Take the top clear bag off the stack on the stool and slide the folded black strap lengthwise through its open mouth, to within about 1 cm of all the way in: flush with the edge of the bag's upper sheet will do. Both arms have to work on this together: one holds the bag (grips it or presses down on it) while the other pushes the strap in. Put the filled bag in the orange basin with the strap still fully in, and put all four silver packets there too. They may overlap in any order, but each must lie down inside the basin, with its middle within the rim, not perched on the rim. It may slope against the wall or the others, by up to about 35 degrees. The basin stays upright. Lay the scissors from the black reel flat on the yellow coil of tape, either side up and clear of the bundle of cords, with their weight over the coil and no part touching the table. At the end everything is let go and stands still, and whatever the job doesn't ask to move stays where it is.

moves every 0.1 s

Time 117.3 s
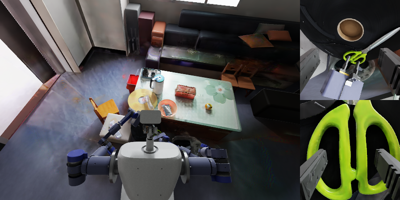C556 R537888386487576564592485535046e617796304 L490846401531595499551484584056e417785331

R500503502
R500504502
R500503502
R500503501
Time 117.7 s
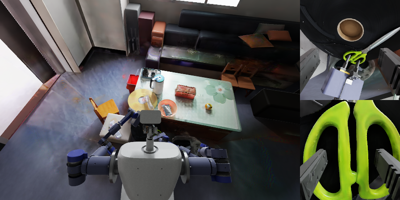C556 R537889387487576564592485535046e616796305 L490846401531595499551484584056e417785331

R500502501
hold
hold
hold
hold
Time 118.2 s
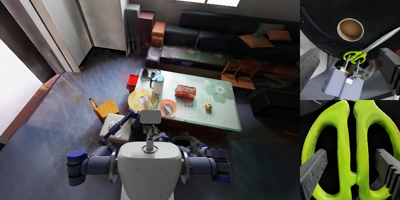C556 R537890387487576564592485535046e616796305 L490846401531595499551484584056e417785331

R500500500500499500460
R500500500500499500460
R500500500500500500468
R500500500500500500473
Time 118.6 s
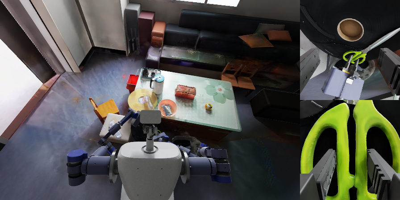C556 R536889387487576564592486536029e617796305 L490846401531595499551484584056e417785331

R500500500500500500473
R500500500500500500473
R501495497500498499490
R502490495499496499490
R502488495499495499490
R502488495499494499490
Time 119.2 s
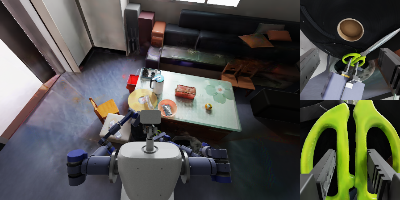C556 R537886385484576562590485541029e622794307 L490846401531595499551484584056e417785331

R504489500498490498490
R506490505498486497490
R507489508498485498490
R507489508497485498490
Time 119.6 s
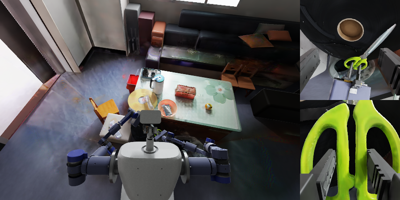C556 R539881387475580555579484559029e631788316 L490846401531595499551484584056e417785331

R508489509497486497490
R507489508497486497490
R507489508498485498490
R507489509498485498490
